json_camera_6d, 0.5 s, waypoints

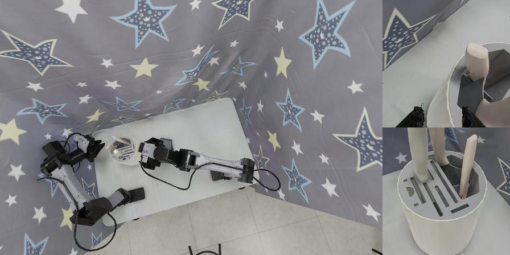R -223 117 856, -86 -6 51, 22 -94 25, 93. L -455 81 909, 52 -41 75, 81 52 -28, 27. Camera 1163, 0 -24 -97
{"right": {"position": [-0.223, 0.117, 0.856], "rotation": [-0.465, -0.325, -0.823, 0.218, -0.944, 0.249], "gripper": 0.093}, "left": {"position": [-0.455, 0.081, 0.909], "rotation": [0.276, -0.747, -0.604, 0.805, 0.523, -0.279], "gripper": 0.027}}

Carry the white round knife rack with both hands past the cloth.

{"right": {"position": [-0.215, 0.125, 0.881], "rotation": [-0.536, -0.328, -0.778, 0.219, -0.944, 0.247], "gripper": 0.094}, "left": {"position": [-0.455, 0.081, 0.909], "rotation": [0.276, -0.747, -0.604, 0.804, 0.524, -0.280], "gripper": 0.027}}
